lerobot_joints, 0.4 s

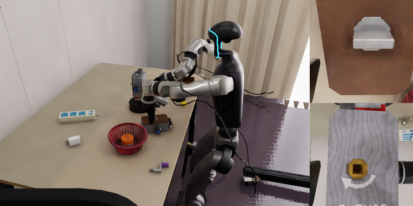R joints -107 -39 109 -16 -53 18 60, 365 7 143, 84 14 -53, -18 98 -2, 81. L joints -89 57 -87 26 0 -36 -72, 308 177 66, -1 0 -100, -53 85 0, 82. Camera -97 1120 756, 32 -80 -51, -93 -37 0
{"right_j1.pos": -106.5, "right_j2.pos": -38.7, "right_j3.pos": 108.7, "right_j4.pos": -16.0, "right_j5.pos": -52.6, "right_j6.pos": 18.1, "right_j7.pos": 60.3, "right_grip.pos": 100, "left_j1.pos": -89.3, "left_j2.pos": 56.9, "left_j3.pos": -87.4, "left_j4.pos": 26.0, "left_j5.pos": -0.4, "left_j6.pos": -35.9, "left_j7.pos": -71.9, "left_grip.pos": 100}

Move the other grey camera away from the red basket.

{"right_j1.pos": -106.5, "right_j2.pos": -38.7, "right_j3.pos": 108.7, "right_j4.pos": -16.0, "right_j5.pos": -52.6, "right_j6.pos": 18.1, "right_j7.pos": 60.3, "right_grip.pos": 100, "left_j1.pos": -86.7, "left_j2.pos": 55.2, "left_j3.pos": -88.2, "left_j4.pos": 27.1, "left_j5.pos": 2.9, "left_j6.pos": -34.8, "left_j7.pos": -68.0, "left_grip.pos": 100}
